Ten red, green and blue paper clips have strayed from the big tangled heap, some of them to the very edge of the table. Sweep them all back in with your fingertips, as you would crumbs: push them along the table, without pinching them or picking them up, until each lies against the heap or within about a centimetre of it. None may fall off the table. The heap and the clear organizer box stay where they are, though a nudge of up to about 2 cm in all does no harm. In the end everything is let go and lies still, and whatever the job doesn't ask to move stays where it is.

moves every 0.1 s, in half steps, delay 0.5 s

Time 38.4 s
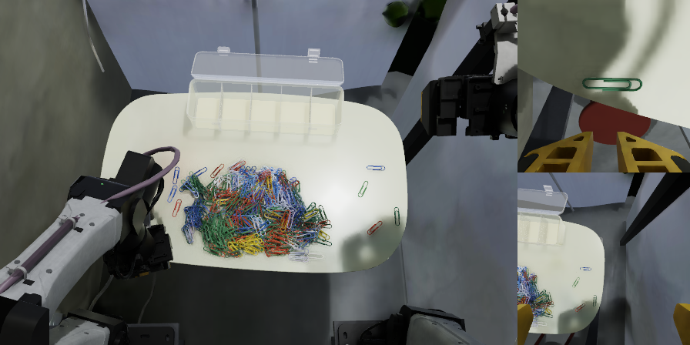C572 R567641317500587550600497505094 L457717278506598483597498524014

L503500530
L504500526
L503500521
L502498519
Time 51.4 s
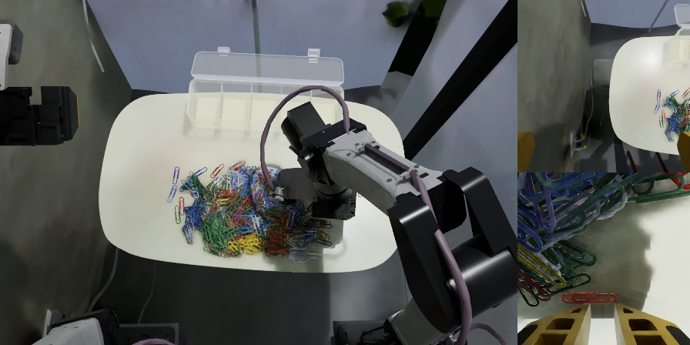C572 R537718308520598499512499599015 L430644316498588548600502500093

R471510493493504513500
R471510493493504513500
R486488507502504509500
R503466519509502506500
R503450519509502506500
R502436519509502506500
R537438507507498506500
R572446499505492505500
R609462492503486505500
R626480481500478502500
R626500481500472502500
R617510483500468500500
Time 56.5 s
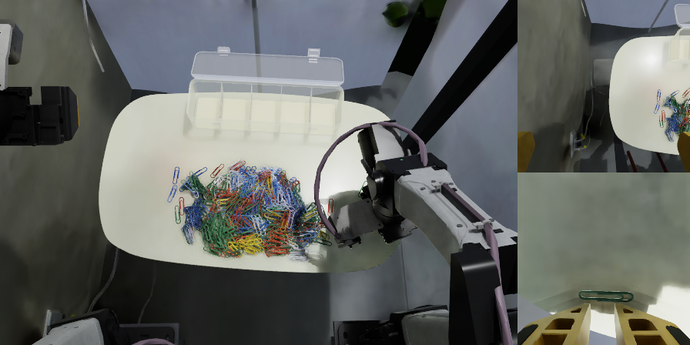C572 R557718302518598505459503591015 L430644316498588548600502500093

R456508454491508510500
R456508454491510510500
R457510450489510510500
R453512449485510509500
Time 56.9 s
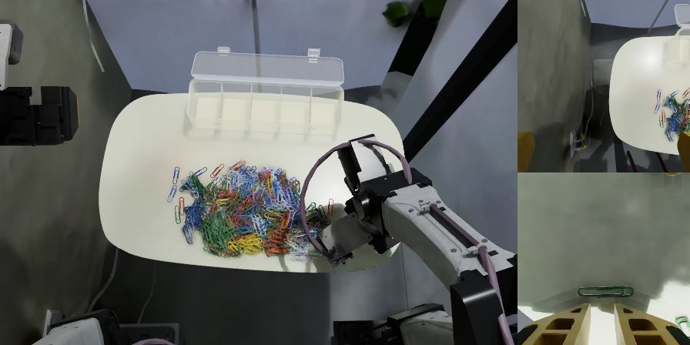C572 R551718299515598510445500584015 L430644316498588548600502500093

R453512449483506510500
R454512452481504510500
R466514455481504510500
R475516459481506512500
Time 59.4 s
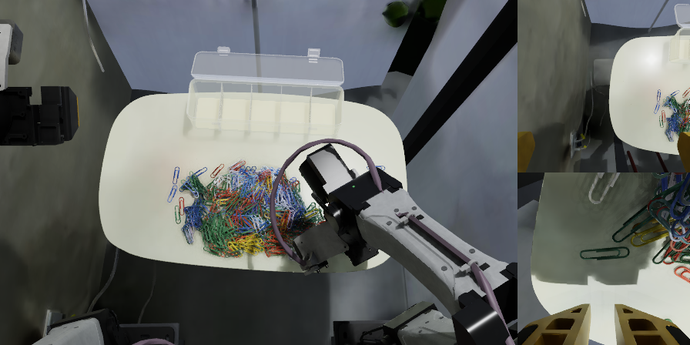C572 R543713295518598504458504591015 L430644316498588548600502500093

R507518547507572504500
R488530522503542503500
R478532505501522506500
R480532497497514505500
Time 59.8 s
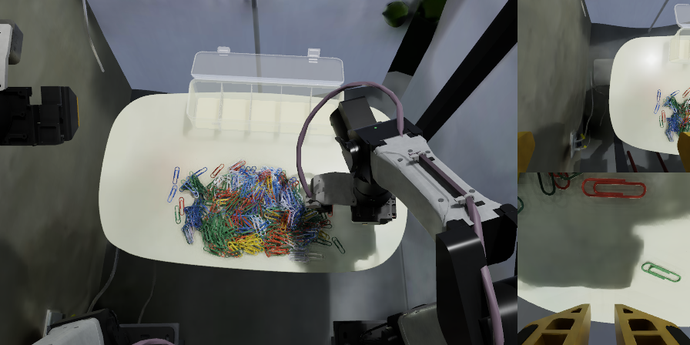C572 R551712306519598494512504599015 L430644316498588548600502500093

R484524488494510507500
R487516486495508505500
R487516486494508507500
R487516486494506507500
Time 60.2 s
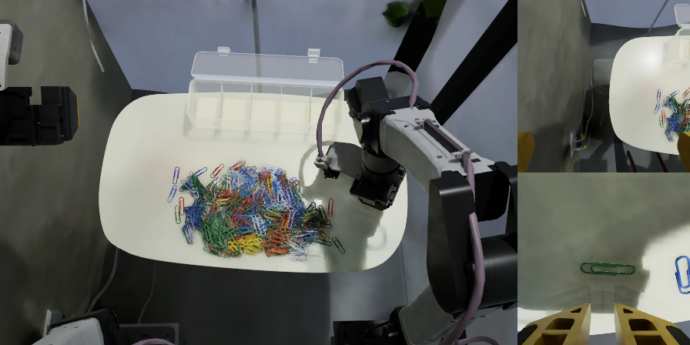C572 R554716311517598489544503590015 L430644316498588548600502500093

R487516486494506507500
R487516486494506507500
R487516486494506507500
R487516486494504507500
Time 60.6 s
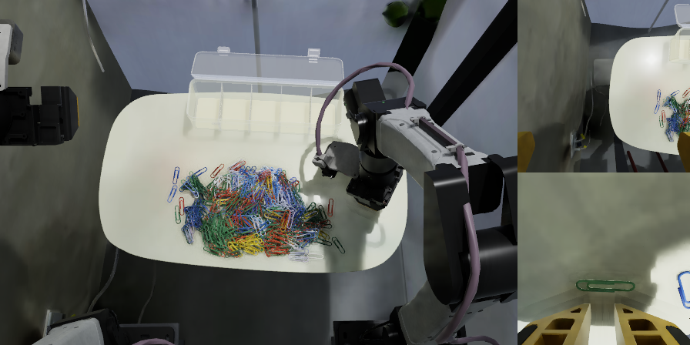C572 R553718311516598488547503588015 L430644316498588548600502500093

R487518486494504507500
R487516486494504507500
R481510502498502508500
R475504519502500507500
R469504527501484506500
R465504535501470504500
R457504535501454506500
R449506533500442508500
R444506527498438508500
R439506522498440510500
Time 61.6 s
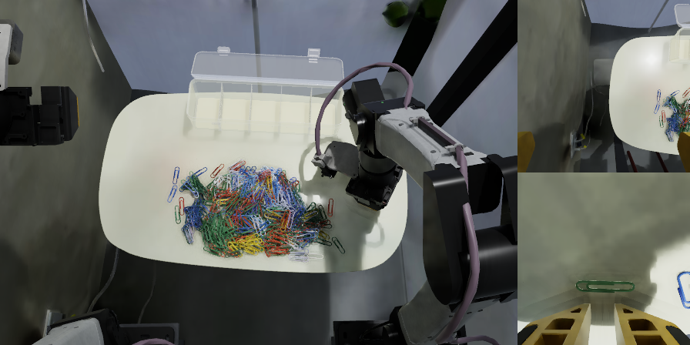C572 R553718312517598489546502589015 L430644316498588548600502500093

R438506516500454510500
R438506509500466510500
R435508505502482511500
R434508502502494511500
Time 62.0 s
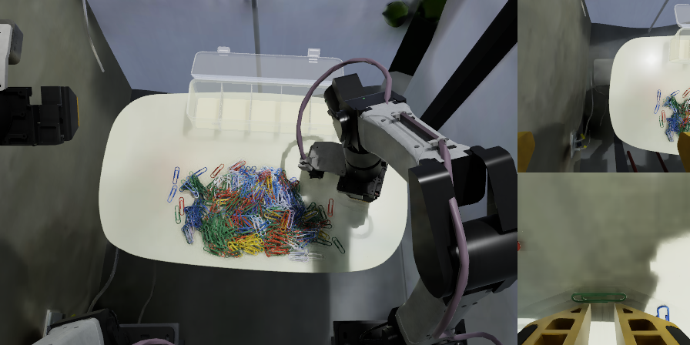C572 R548718316520598493525502597015 L430644316498588548600502500093

R433508498498500510500
R434508492493506511500
R431508489493508513500
R429510489490508514500
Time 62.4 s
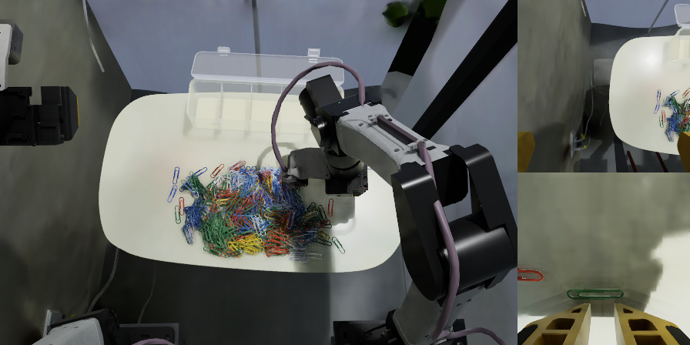C572 R541718318521598500501500600015 L430644316498588548600502500093

R431512487490506514500
R433512488491504512500
R449518483489504512500
R462524478487506511500
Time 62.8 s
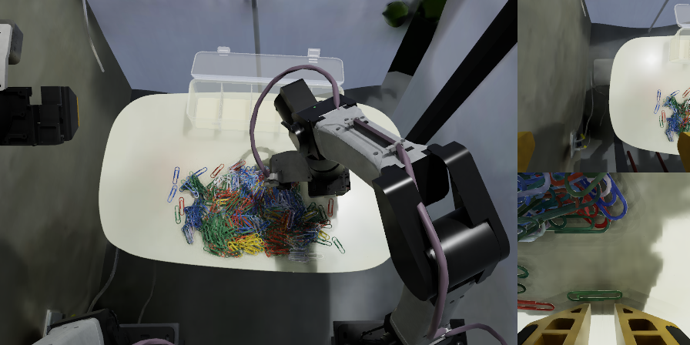C572 R534718318521598502496499600015 L430644316498588548600502500093

R474522479487506511500
R474522479485506511500
R474522479485504511500
R474522479485504511500
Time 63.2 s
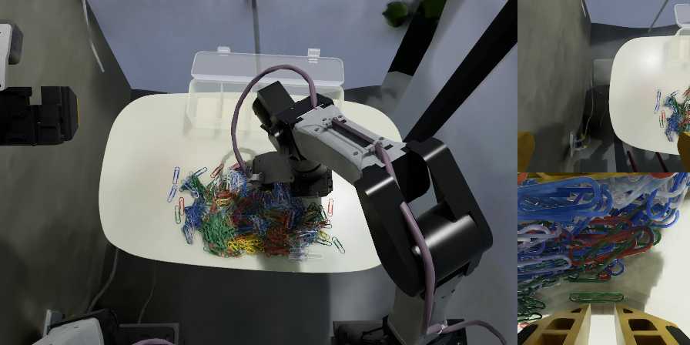C572 R527718318520598501496500600015 L430644316498588548600502500093

R474522479487504511500
R474522479487504511500
R474522479487504511500
R474522479487504511500
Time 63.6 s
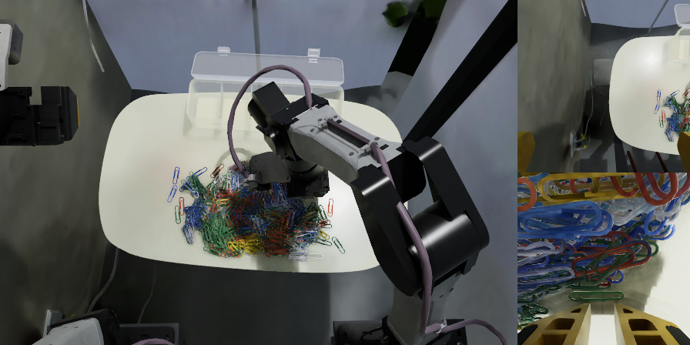C572 R526718318521598501497500600015 L430644316498588548600502500093

R488494499496504509500
R502466519506502508500
R502452517506506508500
R498436516508506508500
R511434530510536517500
R526438545515568524500
R550452549515602530500
R557460545517620533500
R559466545522632534500
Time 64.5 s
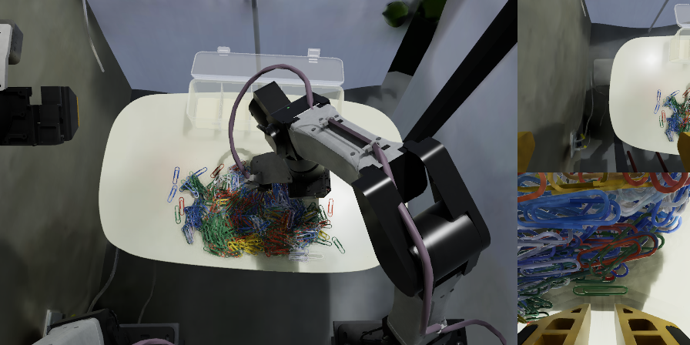C572 R527717317521598500496501600015 L430644316498588548600502500093

R561470546527640533500
R569482538528640528500
R574490535530640522500
R567494529527630517500
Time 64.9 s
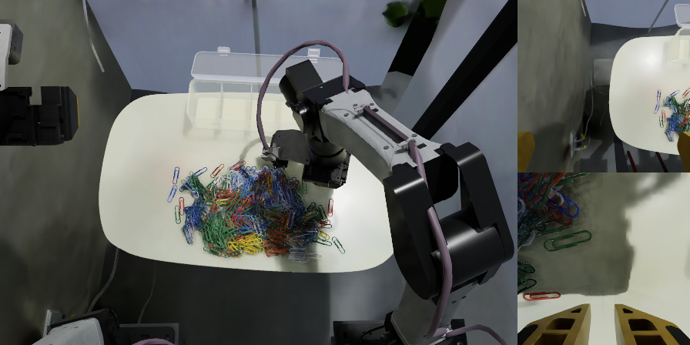C572 R535712321513599497529499596015 L430644316498588548600502500093

R564496526525622514500
R541516510516586510500
R522532493505554505500
R511536480498530501500
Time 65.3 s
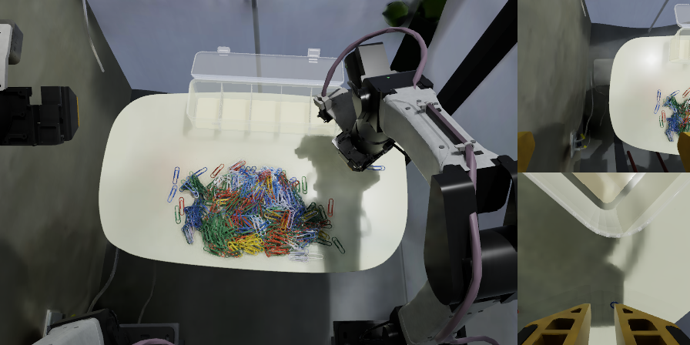C572 R547711327502600508583494556015 L430644316498588548600502500093

R508534477496518501500
R508530475492512498500
R508524477490510498500
R507522479492508498500
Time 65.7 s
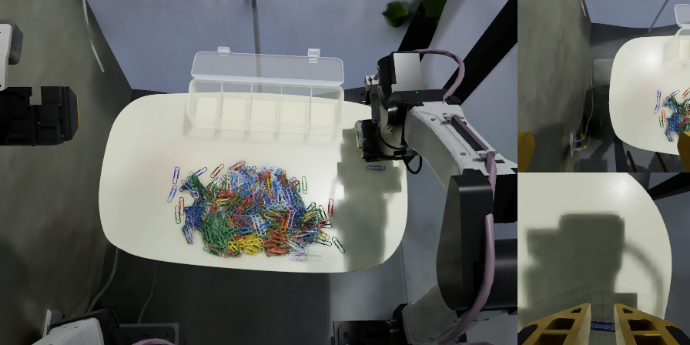C572 R554715330502598518600496507015 L430644316498588548600502500093

R507522479492508498500
R507522479492506498500
R507522479490506498500
R507522479490506498500
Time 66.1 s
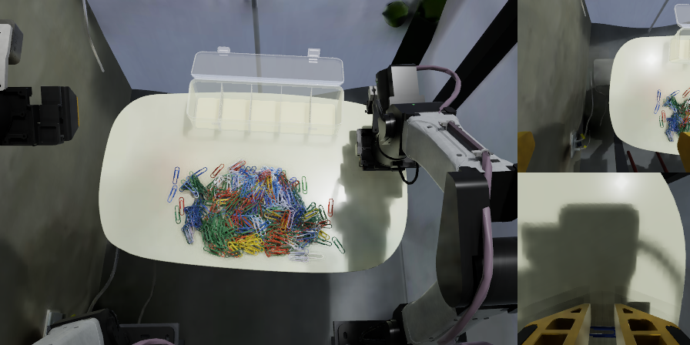C572 R554719327503599517600497501015 L430644316498588548600502500093

R507522479490506498500
R507522479490506498500
R507522479490506498500
R499512477493504502500
R491504477499504506500
R496504466498510508500
R502504457496516507500
R504504451497530505500
R506502450498540501500
R505504446498554501500
R503502445498566501500
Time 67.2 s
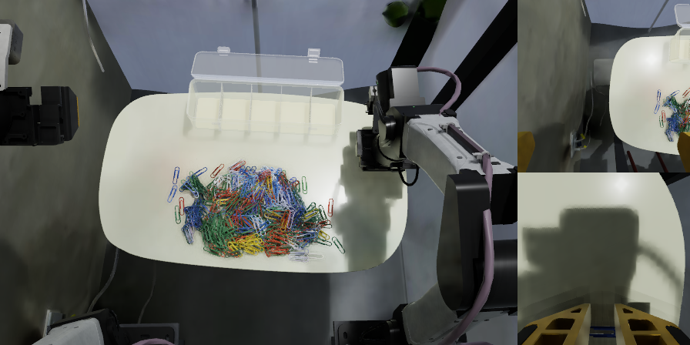C572 R554719327502598518600497500015 L430644316498588548600502500093

R498506442496570501500
R495508437493570502500
R490510440493558502500
R486510439491546502500
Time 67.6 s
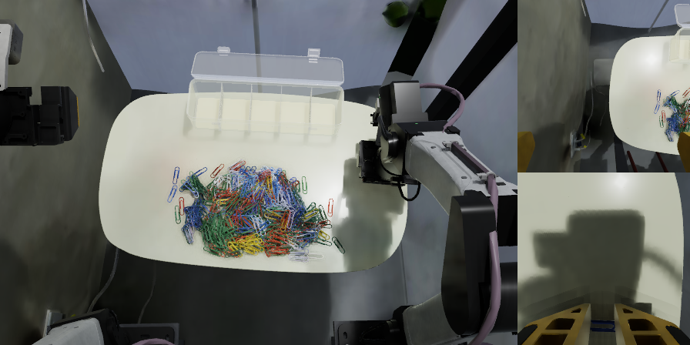C572 R555719321503598518599499489015 L430644316498588548600502500093

R490514450489530502500
R496516458489520502500
R500516465489514502500
R500516467489510502500
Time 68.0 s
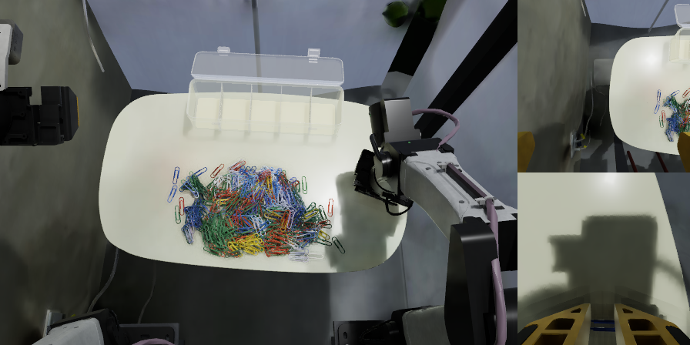C572 R553719314507598517592500461015 L430644316498588548600502500093

R500516467489508502500
R500516467489506502500
R500516467489504502500
R499516469489504502500
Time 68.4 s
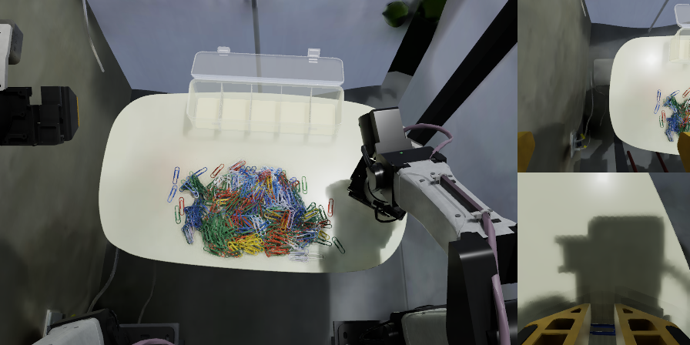C572 R551719310509598516586500450015 L430644316498588548600502500093

R499516469489504502500
R499516469489504502500
R497508470493520502500
R495502472498534501500
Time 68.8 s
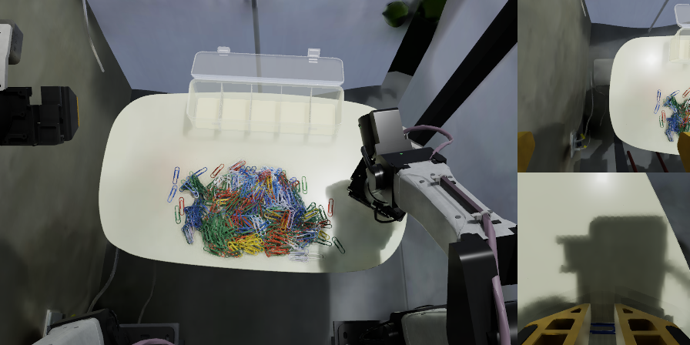C572 R551719310509598516586500448015 L430644316498588548600502500093

R489502462500552502500
R486502457499564504500
R480502456501572504500
R475500459501576504500
R470502464500568502500
R466502471498560500500
R461504474494542499500
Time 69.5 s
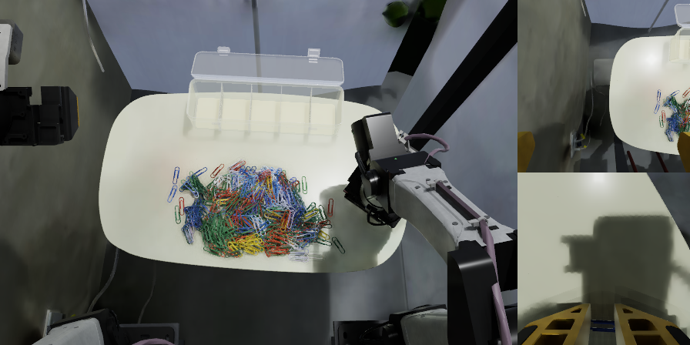C572 R549719307511598515578501438015 L430644316498588548600502500093

R457506473490528500500
R455506473491516502500
R454506470491508504500
R465508473490506506500
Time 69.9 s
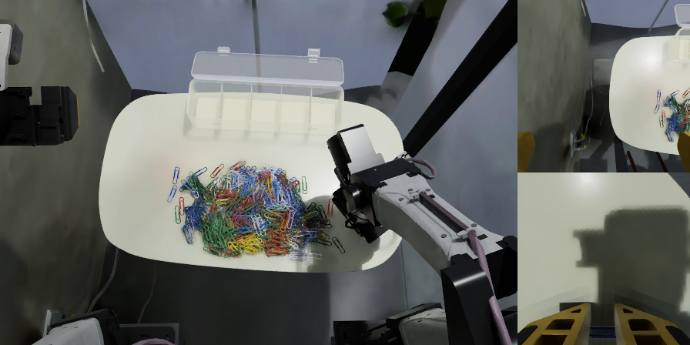C572 R544719302514598511557501418015 L430644316498588548600502500093

R477510476490508508500
R484510480490508508500
R484510480490506508500
R484510480490504508500
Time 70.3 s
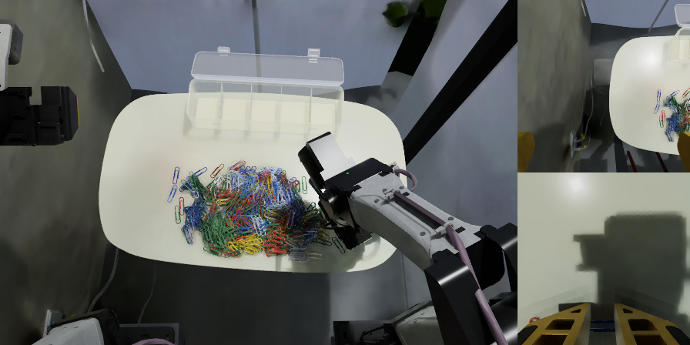C572 R539719299519598508549498413015 L430644316498588548600502500093

R484510480488504507500
R486510480488504507500
R486510482490504508500
R486510482490502508500
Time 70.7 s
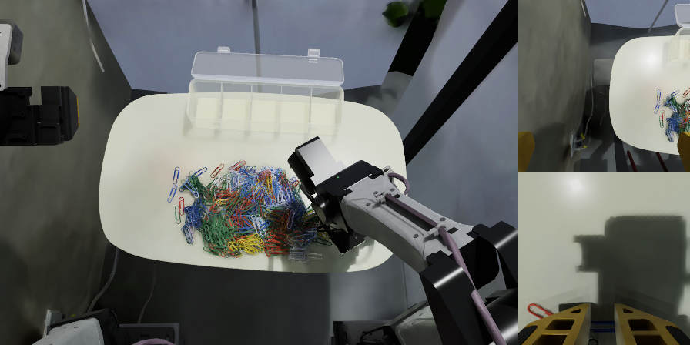C572 R537719298519598508548498412015 L430644316498588548600502500093

R486510480488502507500
R497490503499502504500
R508468527510504500500
R510452525510504500500
R507438529512502501500
R507412537516488500500
R511392538517472496500
R523370543521458491540
R532358547522448487540
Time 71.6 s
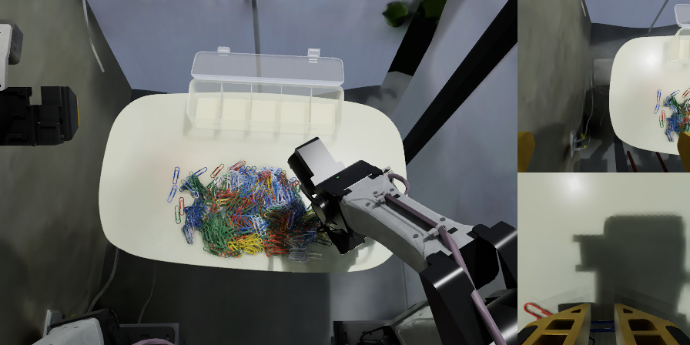C572 R537718297520598507548496412015 L430644316498588548600502500093

R543348550524440485540
R551340552525434483540
R554334550526428486529
R554332548524424485510
